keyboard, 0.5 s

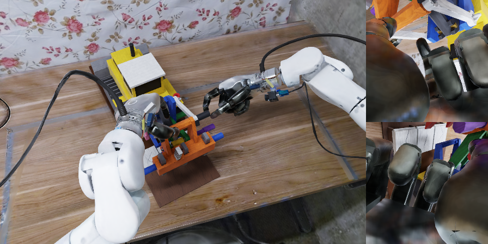R 77 708 510, -82 13 -56, 38 -61 -70, 29, tips 51 -134 243, 53 -173 242, 48 -134 149, 70 -130 139, 78 -143 115. L -30 613 413, 43 87 26, -48 -2 88, 32, tips -26 136 239, -26 176 239, -7 147 143, 14 148 139, 24 161 123. Camera 893, 0 83 56, 100 0 0

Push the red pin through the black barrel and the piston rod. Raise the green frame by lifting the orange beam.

R> a16 r2 w4 i3 q2 l2 z3 L> z3
